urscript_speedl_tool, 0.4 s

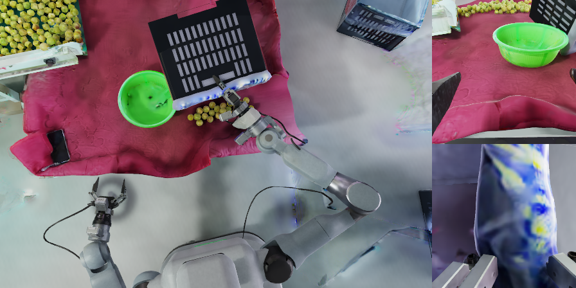R 12 1063 404, -66 -24 71, 5 -96 -27, 13. L -399 1310 74, 7 27 96, 100 1 -7, 101. Camera 1843, 2 99 16, 100 -2 0

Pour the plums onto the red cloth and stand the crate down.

speedl(in_tool([-0.049, -0.018, 0.108, 0.23, 0.00, 0.09]), a=5) # right
rq_move(255) # right
speedl(in_tool([0.000, 0.000, 0.000, 0.00, 0.00, 0.00]), a=5) # left
rq_move(0) # left
